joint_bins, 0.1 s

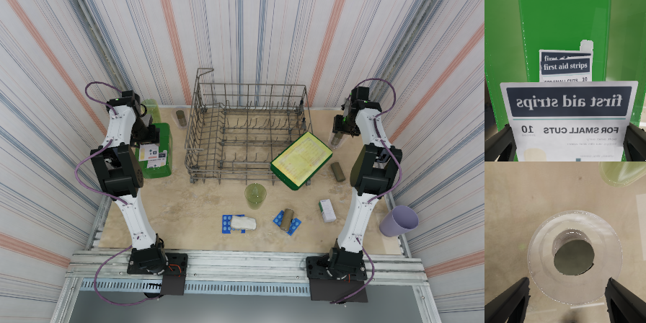R joints -8 128 116 -55 0 0, 524 -388 122, 40 -5 -92, -15 -99 -1, 55. L joints 12 121 110 -73 2 4, 424 397 133, 12 0 -99, 16 -99 2, 74. Camera -165 10 952, 54 1 -84, 2 -100 0

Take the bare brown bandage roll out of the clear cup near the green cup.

128 128 129 127 129 128 152 128 128 129 128 129 128 195
